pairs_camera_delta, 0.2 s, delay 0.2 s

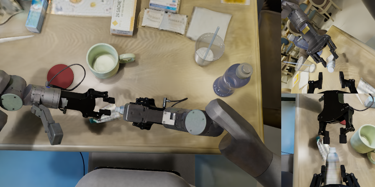R -18 53 989, -68 -7 73, 14 -99 4, 36. L -95 36 975, 94 15 30, -31 75 59, 39. Camera 1109, 0 -20 -98

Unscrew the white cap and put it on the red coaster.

R: position x=+0 y=+0 z=+0 grip=-36 | L: position x=+20 y=+6 z=+5 grip=+1
